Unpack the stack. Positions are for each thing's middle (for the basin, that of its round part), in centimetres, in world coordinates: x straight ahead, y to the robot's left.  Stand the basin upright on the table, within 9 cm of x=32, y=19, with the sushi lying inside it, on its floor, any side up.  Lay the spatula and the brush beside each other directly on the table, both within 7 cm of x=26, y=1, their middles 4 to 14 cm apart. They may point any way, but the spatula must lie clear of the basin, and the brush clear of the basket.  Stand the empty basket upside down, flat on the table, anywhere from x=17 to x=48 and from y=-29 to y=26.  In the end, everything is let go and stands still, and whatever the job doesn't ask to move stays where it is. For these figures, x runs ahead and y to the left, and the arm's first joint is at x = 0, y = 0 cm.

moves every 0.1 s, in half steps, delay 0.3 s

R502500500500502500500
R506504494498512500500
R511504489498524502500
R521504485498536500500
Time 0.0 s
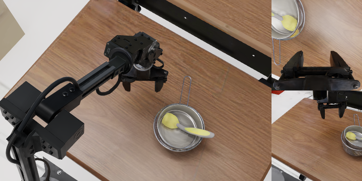C567 R502694334501600496400501504052

R529502480498546500500
R537500478500554500500
R543502475500560500500
R542506471500568500500
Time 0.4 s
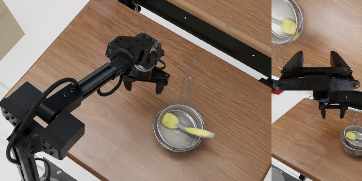C567 R505693332502600497404502528052

R544504467500572502500
R546504463500574502500
R548502461500578502500
R546504459500578502500
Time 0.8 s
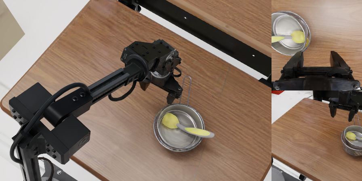C567 R514693328502600498427503569052

R544504459500576502500
R542504458500576504500
R539502456502574504500
R537502456502568502500
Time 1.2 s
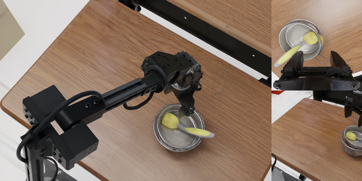C567 R522693322503600499467502594052

R534504458500562502500
R528504462500558504500
R522506467500550504500
R518504471500540504500
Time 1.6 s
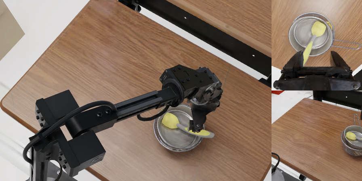C567 R529692315503600500515500599052

R515504477500530504500
R507506484500520504500
R503506490500512504500
R500506494500506506500
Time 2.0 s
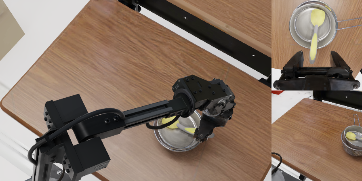C567 R533692310503600500542499591052

R498506496500506504500
R500506494500504504500
R500506494500506504500
R498506496
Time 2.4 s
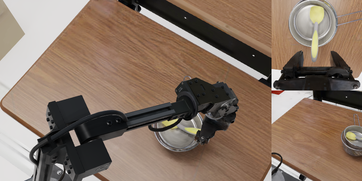C567 R534692309503600500543498590052

hold
hold
hold
R498520498500500500484
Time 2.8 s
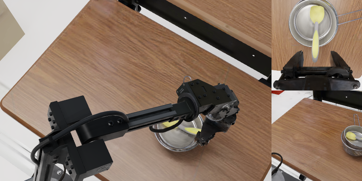C567 R534692309502600500545499589052

R498540494500500500484
R498542496500500500491
R494540496
R498526498
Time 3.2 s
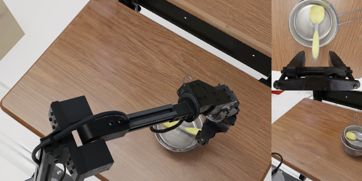C567 R534696309502600500546499589037

R496518500
R498512500500498500464
R498508498500498500464
R498506500500500500479
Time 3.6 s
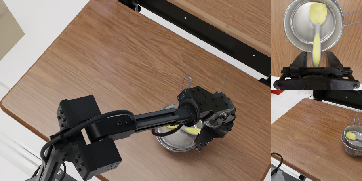C567 R534700308501600500546499589036

R498504500500500500484
R498504500500498500484
R498504500500498500484
R502478500
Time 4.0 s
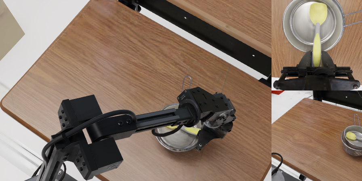C567 R534701308501600500546500589016

R508452498
R510428497
R514416497
R510440499502500494490
R506472502
R502490500
R502490500
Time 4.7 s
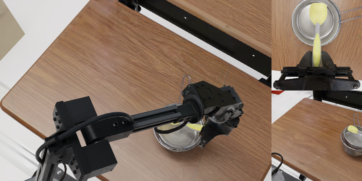C567 R534690308499600499547501588016

R502490500
R502490500
R502490500
R502494500
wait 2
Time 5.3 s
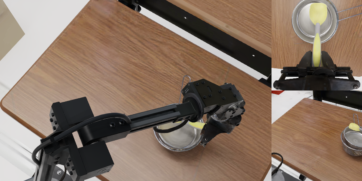C567 R534689308499600500547501588016

hold
R498500502500498500490
R494502506498490502490
R489504517496476502490
R482508529494464504490
R474512538492454506490
